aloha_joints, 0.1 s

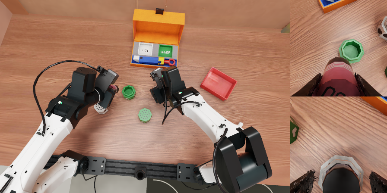R joints 28 95 54 -17 -6 -8, 344 -53 71, 43 33 -84, 61 -79 -1, 62. L joints -15 67 48 -34 9 11, 294 141 159, 55 -31 -78, -49 -87 0, 36. Camera 56 -8 814, 32 2 -95, 7 -100 1
[-0.258, 1.174, 0.836, -0.586, 0.165, 0.195, 0.38, 0.491, 1.655, 0.942, -0.292, -0.108, -0.148, 0.66]

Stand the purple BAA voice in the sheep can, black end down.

[-0.258, 1.174, 0.836, -0.586, 0.165, 0.195, 0.31, 0.494, 1.683, 0.942, -0.274, -0.088, -0.124, 0.66]
